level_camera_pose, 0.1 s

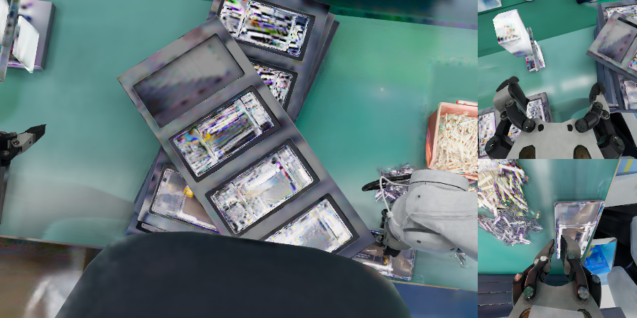R 256 1028 48, -2 100 -7, -20 -7 -98, 10. L -344 821 216, 28 60 75, 93 2 -36, 120. Camera 1056, 0 99 17, 100 0 0
R564757262498600493480493402010 L414705304528560575593502464120

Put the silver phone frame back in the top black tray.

hold
